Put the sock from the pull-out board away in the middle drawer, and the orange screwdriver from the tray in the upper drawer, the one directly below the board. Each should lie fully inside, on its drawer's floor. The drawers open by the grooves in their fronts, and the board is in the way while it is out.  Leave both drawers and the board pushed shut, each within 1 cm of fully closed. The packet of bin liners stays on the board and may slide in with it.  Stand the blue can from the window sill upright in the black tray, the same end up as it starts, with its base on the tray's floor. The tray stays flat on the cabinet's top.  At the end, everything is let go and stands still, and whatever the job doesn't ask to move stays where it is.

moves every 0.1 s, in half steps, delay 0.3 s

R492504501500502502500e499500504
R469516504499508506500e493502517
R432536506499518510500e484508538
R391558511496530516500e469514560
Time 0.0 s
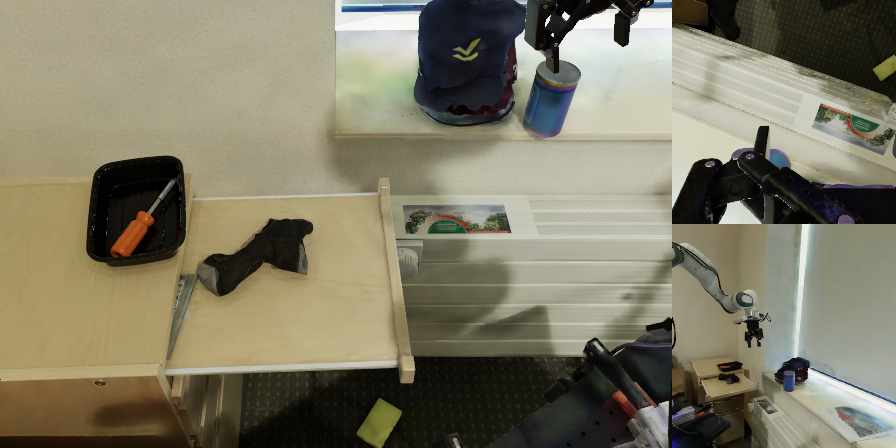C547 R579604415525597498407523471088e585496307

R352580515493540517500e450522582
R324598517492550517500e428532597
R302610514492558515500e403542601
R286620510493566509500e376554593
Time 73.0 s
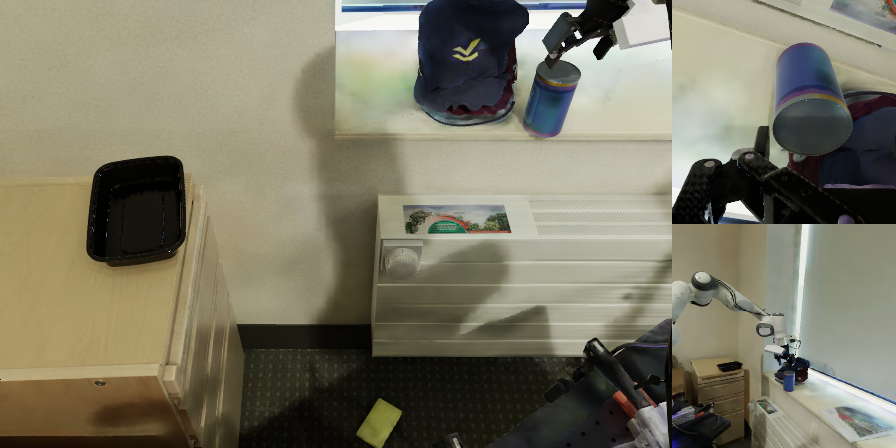C547 R595635463488595527406497467089e558522348

R503504525505498497500
R503504525505498497500
R503504525505498497500
R503504525505498497500
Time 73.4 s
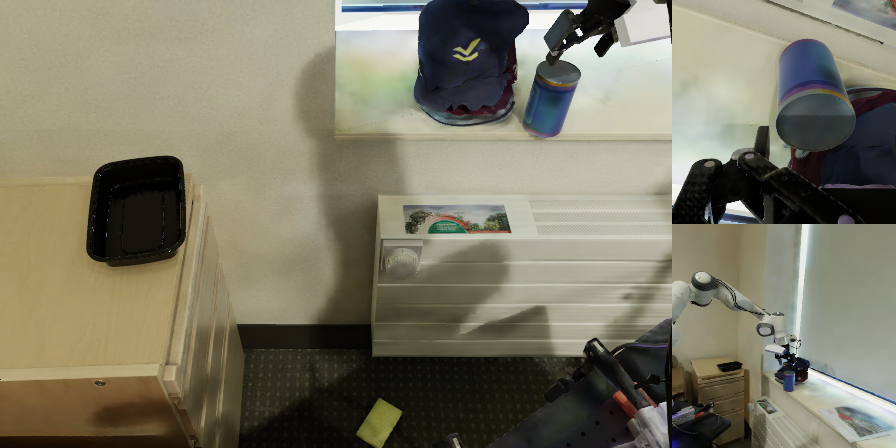C547 R596635464487595528406497467089e559522348

R503504525505498497500
R503504523
R504504517
R503504510
R501504504
hold
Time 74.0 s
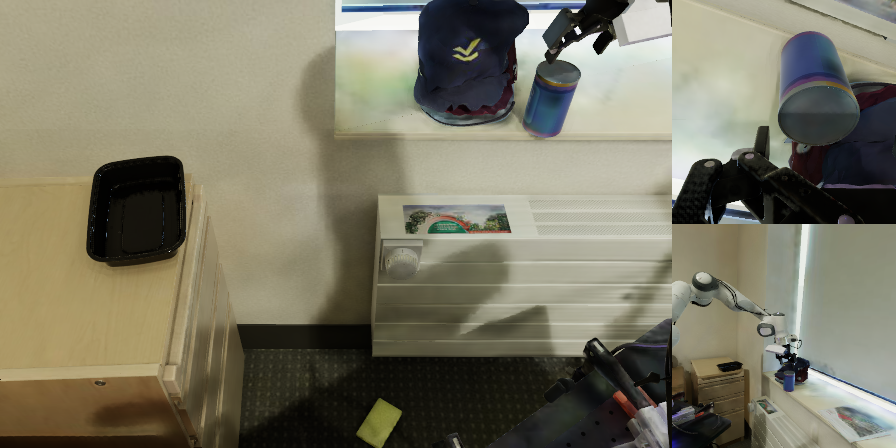C547 R596635466488595530406498467089e559523349

hold
hold
hold
hold
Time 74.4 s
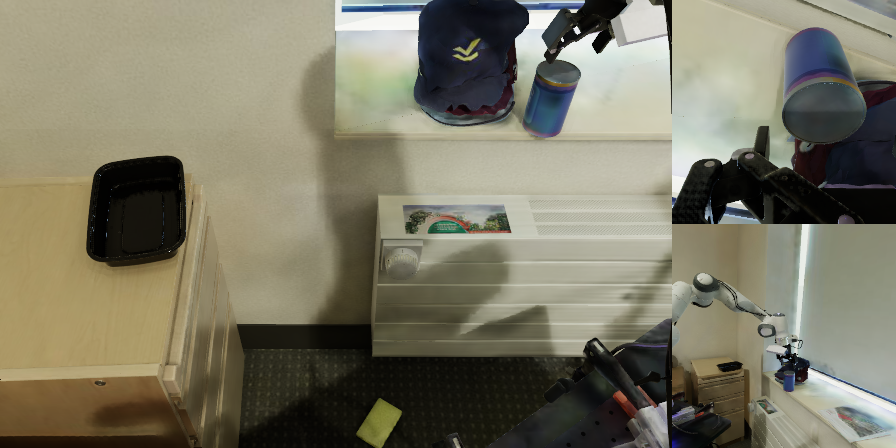C547 R596636467489595530406499466089e559524350

R498522502
R497548508
R496566512
R498574516
R499572520
R499566522
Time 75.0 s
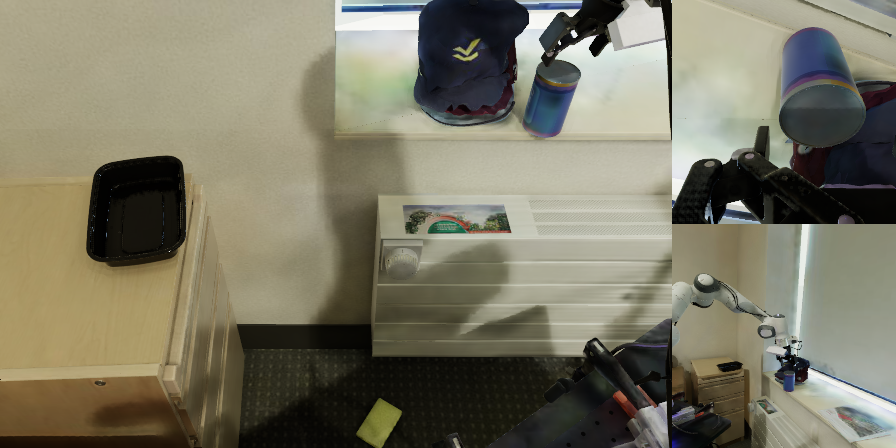C547 R595640467488595530406498467089e559526352

R499558524
R499552524
R499534518500500498460
R500518514500500498460
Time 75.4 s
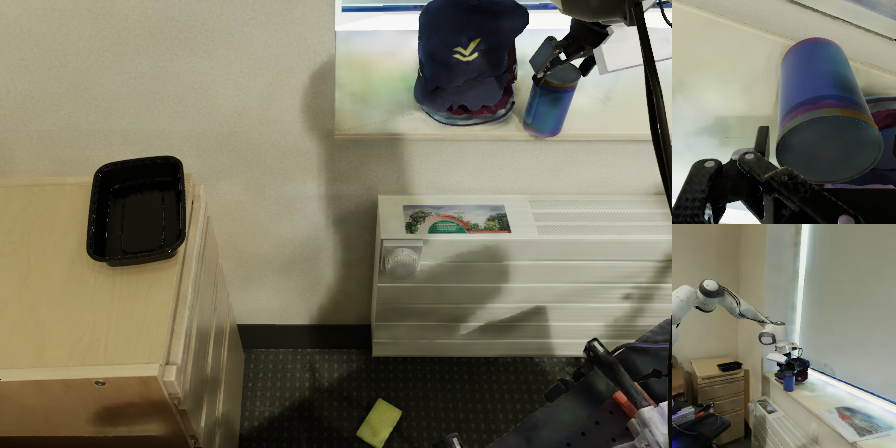C547 R594650469488595529406499467089e558532356

R501506510500500498460
R499500506500500500460
R499498504500500500460
R500498502500500500460
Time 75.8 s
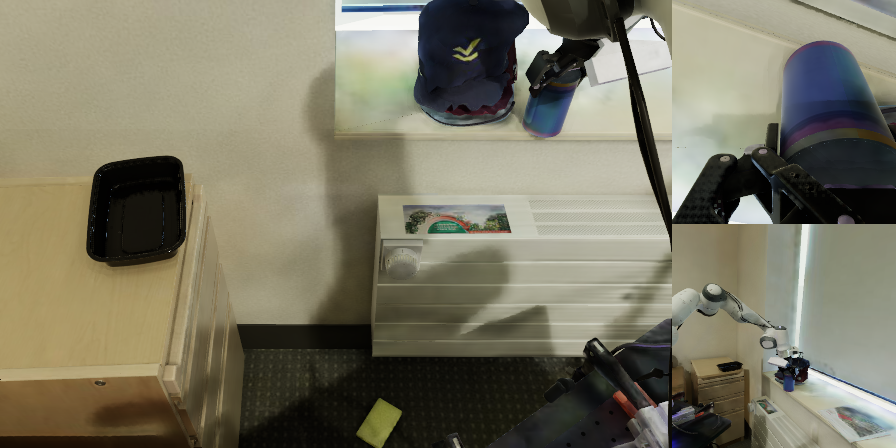C547 R594655471489595529406500467074e558535359

R500498502500500500460
hold
hold
hold
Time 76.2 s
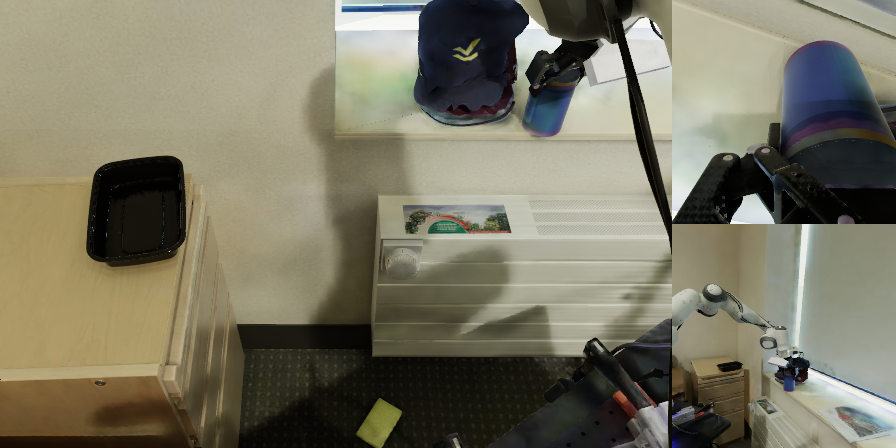C547 R594654471489595530406500467074e557535358

hold
R500474502
R500450502
R494420487
R487396466
R461402418497496504490
R438420370495494505490
R402446340493490507490
R374462333495486505490
